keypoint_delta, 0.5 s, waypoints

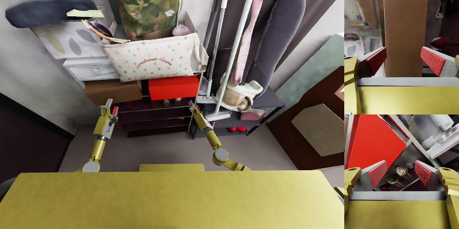R 137 605 481, -28 10 95, 64 76 11, 60. L -346 536 433, 6 -10 99, -1 99 10, 73. Base. Camera 596, 0 83 55, 100 0 0

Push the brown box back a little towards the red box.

R485510497495516500518506499 L458500494499495500499504501 B500500500
